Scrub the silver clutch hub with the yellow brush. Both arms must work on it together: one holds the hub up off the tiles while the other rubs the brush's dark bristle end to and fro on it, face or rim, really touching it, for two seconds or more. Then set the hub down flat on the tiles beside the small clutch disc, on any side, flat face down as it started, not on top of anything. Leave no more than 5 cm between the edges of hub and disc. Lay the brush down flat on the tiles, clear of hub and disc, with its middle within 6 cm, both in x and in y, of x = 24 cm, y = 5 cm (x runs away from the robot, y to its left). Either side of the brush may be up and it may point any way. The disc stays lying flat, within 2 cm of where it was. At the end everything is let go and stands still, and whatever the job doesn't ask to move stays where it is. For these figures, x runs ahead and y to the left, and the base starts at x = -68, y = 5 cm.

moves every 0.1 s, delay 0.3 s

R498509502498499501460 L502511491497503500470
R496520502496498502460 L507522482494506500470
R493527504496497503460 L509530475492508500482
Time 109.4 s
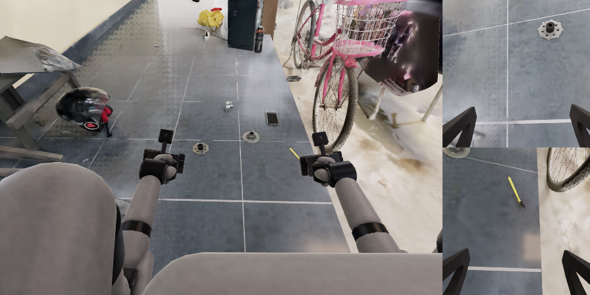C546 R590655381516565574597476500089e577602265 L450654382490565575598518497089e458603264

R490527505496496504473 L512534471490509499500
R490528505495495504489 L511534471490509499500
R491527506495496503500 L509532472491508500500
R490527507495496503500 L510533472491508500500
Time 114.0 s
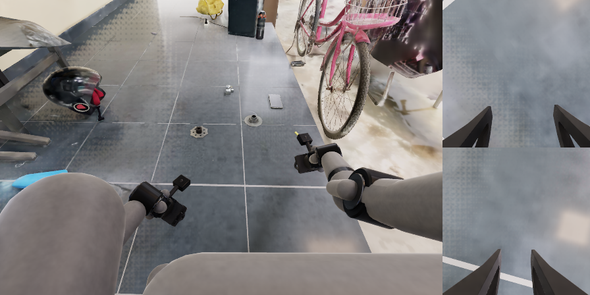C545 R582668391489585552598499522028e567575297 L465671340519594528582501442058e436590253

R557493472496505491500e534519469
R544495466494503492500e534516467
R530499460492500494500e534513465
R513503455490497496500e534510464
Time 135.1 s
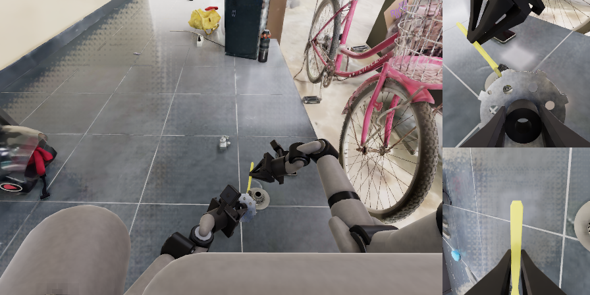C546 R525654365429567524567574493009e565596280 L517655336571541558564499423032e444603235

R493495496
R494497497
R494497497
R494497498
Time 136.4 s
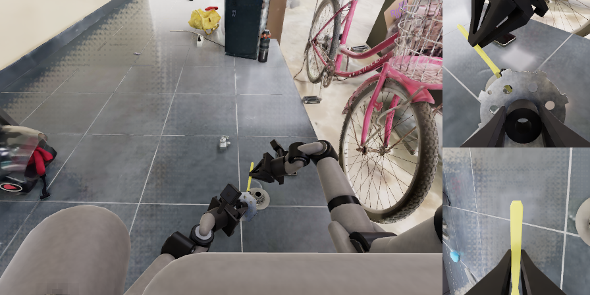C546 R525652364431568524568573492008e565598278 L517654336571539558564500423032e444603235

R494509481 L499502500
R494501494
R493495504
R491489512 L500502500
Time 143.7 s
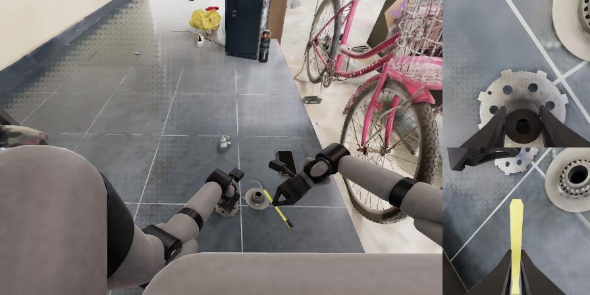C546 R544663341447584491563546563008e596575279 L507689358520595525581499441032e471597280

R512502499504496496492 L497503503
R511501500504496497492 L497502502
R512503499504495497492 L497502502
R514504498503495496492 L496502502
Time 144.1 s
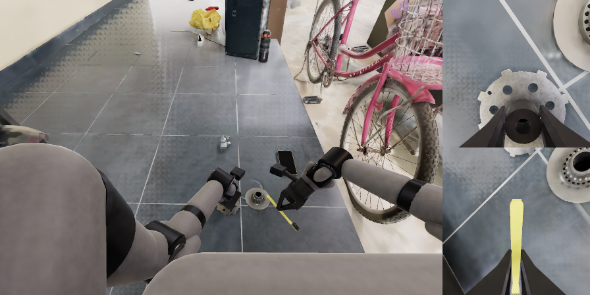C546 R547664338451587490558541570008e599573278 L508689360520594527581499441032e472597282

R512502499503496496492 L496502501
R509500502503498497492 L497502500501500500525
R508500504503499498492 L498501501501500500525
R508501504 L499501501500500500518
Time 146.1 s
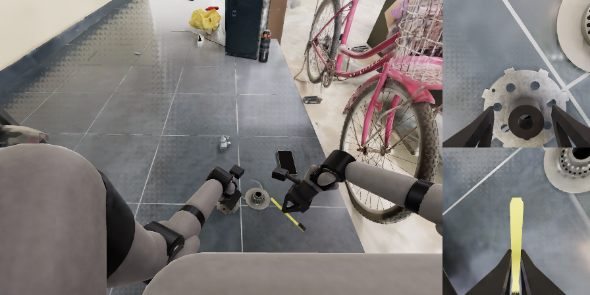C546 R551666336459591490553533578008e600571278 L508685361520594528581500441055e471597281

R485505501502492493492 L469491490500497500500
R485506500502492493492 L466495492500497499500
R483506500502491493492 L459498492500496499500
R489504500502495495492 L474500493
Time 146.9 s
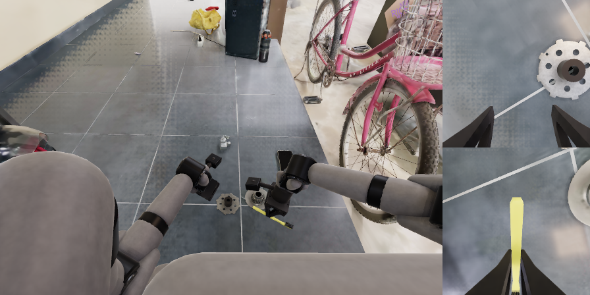C546 R539670335477597487538521590008e591573285 L487671361519592534585503447055e454599271

R489503501501494496492 L480498495501498498500
R490505501502493493492 L476495495502498497500
R486506499502491492492 L463495495502497498500
R484503499501494496492 L475499495
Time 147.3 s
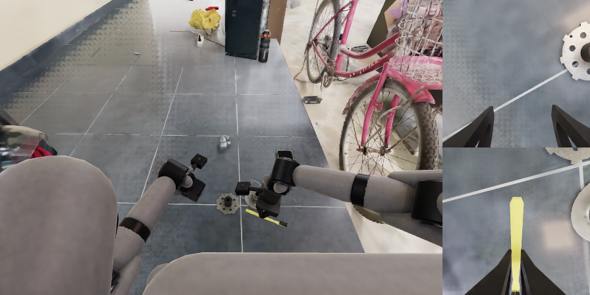C546 R534672335487598488529515594008e584573289 L476670360518591536586502450055e446598267

R487502501501495496492 L480499494500498499500
R489504501502493493492 L477496495501498497500
R486507499502491492492 L464494495502497498500
R476506498503489492492 L463495494502497499500
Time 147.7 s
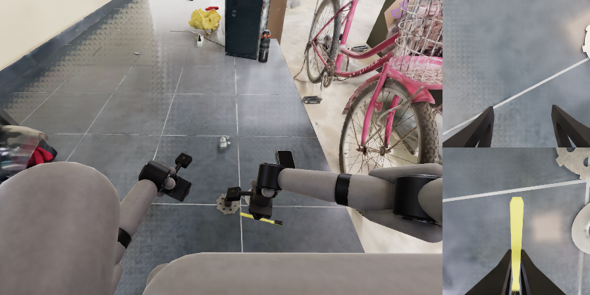C546 R529673335496599490520511597008e578574292 L465667359518590539588502453055e441598262

R474506500503487490492 L471497493501498498500
R473507499503486489492 L485500495
R471507500504486489492 L496501497
R472511500504487490492 L503501499
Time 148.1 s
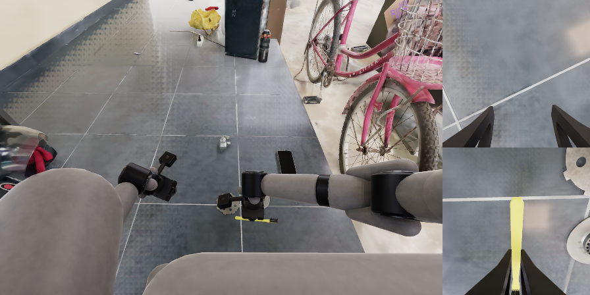C546 R526676335507600493510506599008e571574294 L453664358519589542590502456055e436596258

R474514499503489492492 L504501499
R479514495501493495492 L504501499
R485514495499497498492 L504501499
R491514497 L503501499
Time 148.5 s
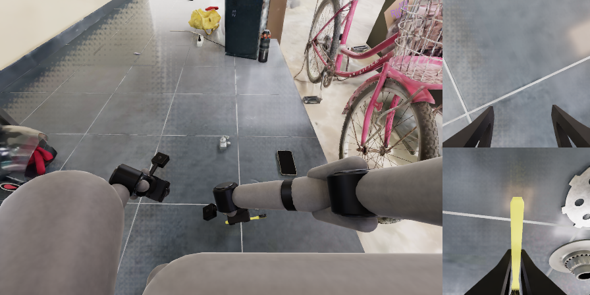C546 R517680336526597503489500599009e553575296 L448664357518589543591502458055e434596257

R495514497 L502501499
R494512497
R494510498
R494507498
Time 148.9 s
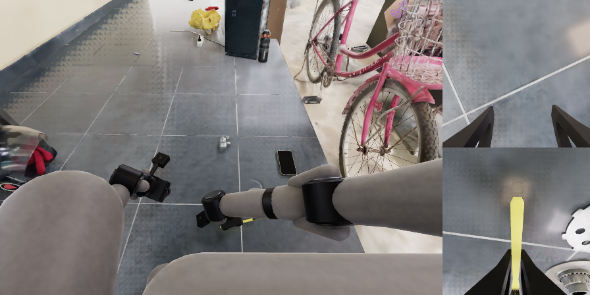C546 R513685335529596504485500599009e543577294 L448664357519588543590501457055e434596257

R495507498
R496508499
R497509498
R498509495
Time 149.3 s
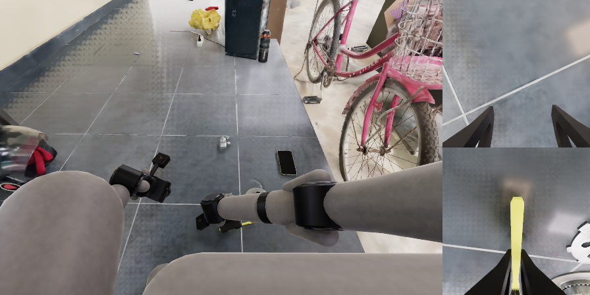C546 R512689335529596504485501599009e540579292 L449664357519588543590501457055e434596256

R498507494
R499505493
R499505493499500500521
R500505494499500500521
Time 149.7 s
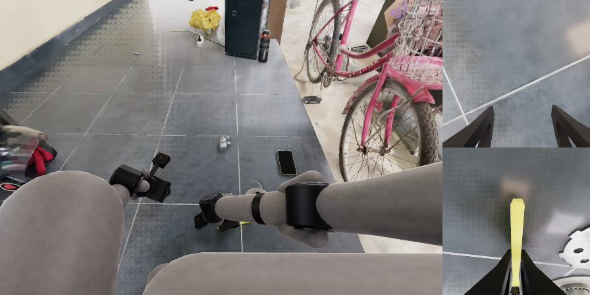C546 R511690336529596505484499599009e536579292 L449664357519588543590501457055e434596256

R500505494499500500518
hold
hold
hold
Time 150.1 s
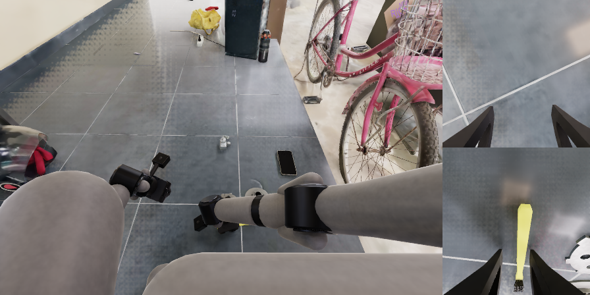C546 R510691334528596504484500599027e536579291 L449664357519588543590501457055e434596256

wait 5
R500488500
R500476500
R511463505500500505500
R524458510499501508500
R543460514499502509500
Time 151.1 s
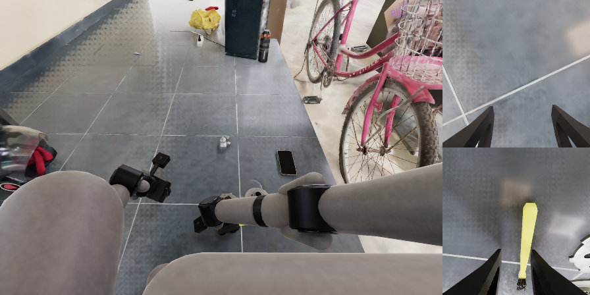C546 R510689333528596504484501599028e540578292 L449664357519588543590501457055e434596256

R550464516499502511500
R540472511499501511500
R531478508499501508500
R515488504499501505500
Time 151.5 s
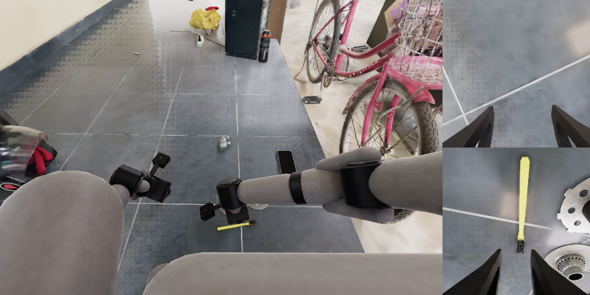C546 R515675335517598502483501599028e559571298 L449664357519588543590501457055e434596256

R502495501
R497498501
R495498500
R495498499
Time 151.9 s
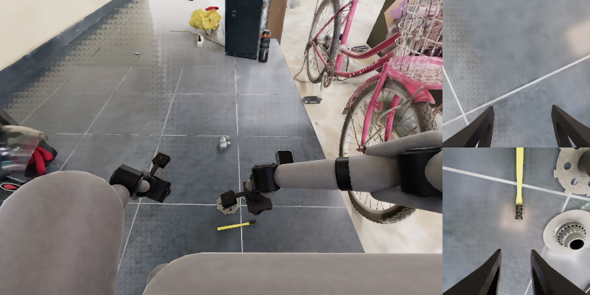C546 R528666338506600501485500599028e577562297 L449664357519588543590501457055e434596256

R494499499
R497499500
hold
hold
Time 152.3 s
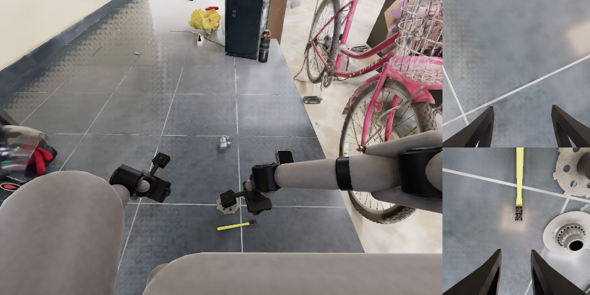C546 R527666338506600500484500599028e577562297 L449664357519588543590501457055e434596256

hold
hold
hold
hold
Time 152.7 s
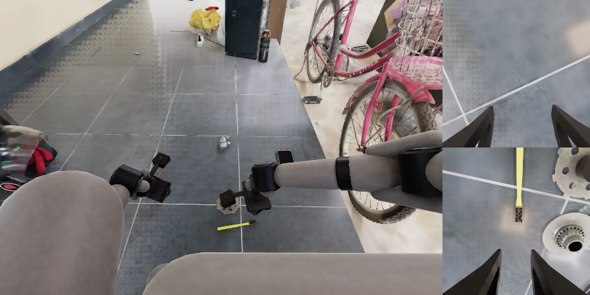C546 R527666338505600500484500599028e577562297 L449664357519588543590501457055e434596256

hold
hold
hold
hold
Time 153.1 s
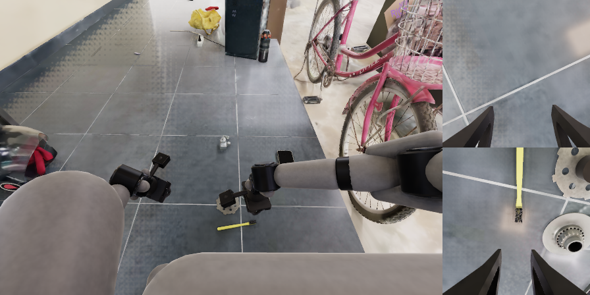C546 R527666338505600500484500599028e577562297 L449664357519588543590501457055e434596256

hold
hold
hold
hold
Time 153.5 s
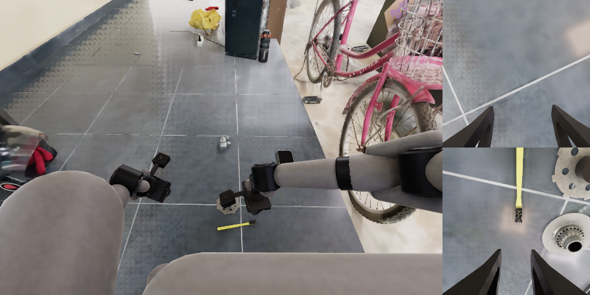C546 R527666338505600500484500599028e577562297 L449664357519588543590501457055e434596256

done
